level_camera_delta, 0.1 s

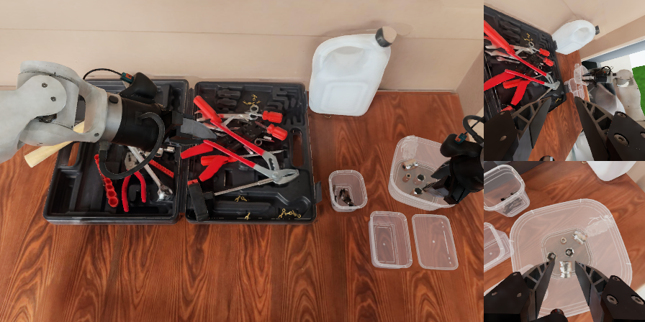R 401 743 343, -27 94 20, 60 0 80, 35. L -68 584 353, 81 57 15, 59 -77 -25, 38. Camera 788, 0 88 47, 100 0 0

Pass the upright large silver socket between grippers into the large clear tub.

R502489499500500500501 L500500500500500500501
